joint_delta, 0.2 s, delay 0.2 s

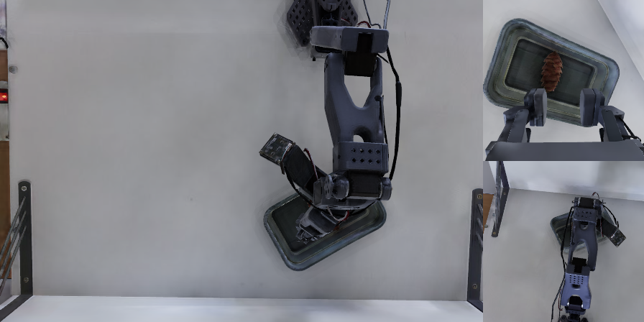R joints 2 14 -29 88 57, 269 -7 94, 30 -4 -95, 76 -60 26, 40. Camera 156 -128 729, 7 1 -100, -2 100 1

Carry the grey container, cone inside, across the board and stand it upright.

R514455549513679498
